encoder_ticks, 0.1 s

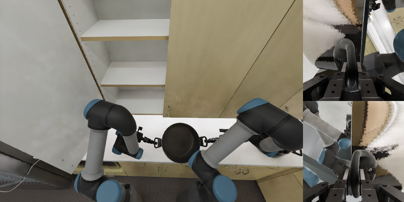R joints -241 -55 116 -64 -64 -121, 317 -361 251, -6 100 -4, 53 -1 -85, 13. L joints -203 -51 142 -206 -159 2, 321 49 251, -23 -92 -33, -53 -17 83, 12. Camera -83 62 1161, 68 0 -73, -3 -100 -2
-695,1418,3368,1325,1319,673,13,-265,1471,3661,-293,240,2068,12

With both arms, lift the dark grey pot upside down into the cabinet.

-698,1373,3395,1303,1281,623,0,-271,1416,3690,-203,240,2199,0
